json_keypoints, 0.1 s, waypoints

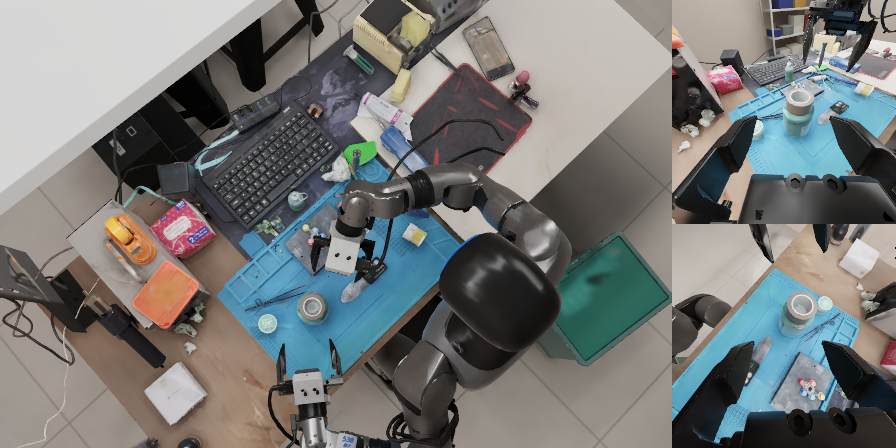R 219 107 138, -33 60 -73, 83 55 8, 74. L 154 239 128, 76 -57 -32, -60 -80 -1, 81. Camera 122 203 1201, 15 -15 -98, -68 -73 0
{"right": {"points": [258.2, 35.5, 225.7, 179.7, 81.0, 134.1, 258.2, 133.0, 141.2]}, "left": {"points": [62.7, 306.8, 166.1, 123.6, 198.4, 127.2, 184.4, 279.4, 128.7]}}

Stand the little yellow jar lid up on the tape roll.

{"right": {"points": [273.2, 20.9, 227.2, 192.1, 51.0, 131.3, 261.7, 115.5, 140.0]}, "left": {"points": [62.1, 307.1, 166.2, 123.0, 198.9, 126.6, 184.1, 280.3, 128.8]}}
